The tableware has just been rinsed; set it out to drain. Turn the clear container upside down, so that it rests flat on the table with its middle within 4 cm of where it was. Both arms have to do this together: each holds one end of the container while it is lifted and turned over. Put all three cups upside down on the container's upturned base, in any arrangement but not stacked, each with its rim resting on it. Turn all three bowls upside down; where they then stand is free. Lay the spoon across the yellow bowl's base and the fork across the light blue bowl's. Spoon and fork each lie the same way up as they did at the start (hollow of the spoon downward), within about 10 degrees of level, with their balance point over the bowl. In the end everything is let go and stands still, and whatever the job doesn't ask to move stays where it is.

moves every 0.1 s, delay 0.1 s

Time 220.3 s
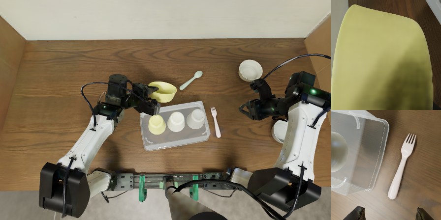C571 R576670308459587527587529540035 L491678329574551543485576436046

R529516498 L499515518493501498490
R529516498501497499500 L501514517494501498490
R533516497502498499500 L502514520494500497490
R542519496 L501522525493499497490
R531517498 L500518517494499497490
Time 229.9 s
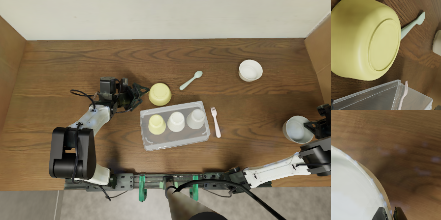C571 R653702301468585541592518535006 L477700335572555542545416531078

R499503500
R499502500
R499502500
R499502500
R499502500
R499502500
R499502500
R499502500
R499502500
R499502500
R499502500
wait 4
R493498501499500501495 L499493496502501502500
R486495502499500502495 L499485491505502504500
R475488504499499503495 L500474484510503505500
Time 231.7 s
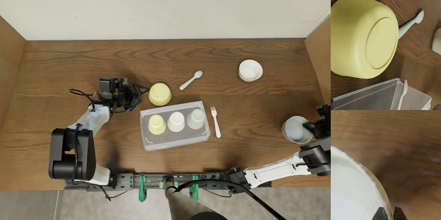C571 R651704301465585539591522535006 L476697334572555542546417530078

R469479505500499502495 L501470478513503506500
R466469506501499500495 L502475471513504507500
R479468505502500497495 L502495475506503506500
R478469505502500498495 L505501472505502506500
R472473504501501500495 L506501468506502505500
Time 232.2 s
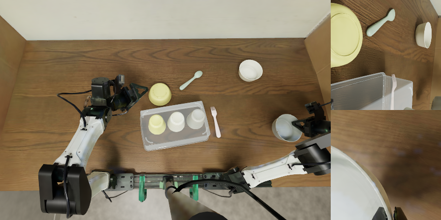C571 R639701303459583537589528536006 L477681328571550550552415511078

R464472504500500501495 L507494461508502505500
R473473505 L504497471506501504500
R473472505501500499495 L504499472506500504505
R470474504 L505502470505500504505
R463474504501500501495 L506497464507500505500
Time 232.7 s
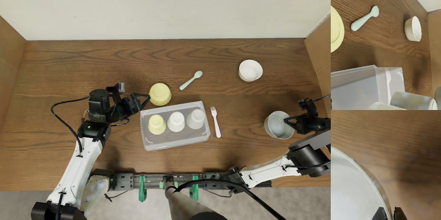C571 R625696304454582534587534536006 L480671315571543556555416496083

R472476504 L504500474505500504500
R473476504502500500495 L503501476505499504500
R469476504501500500495 L503504474505499504500
R462474505500500501495 L504499469507499505500
R471477504 L503502479505498504500
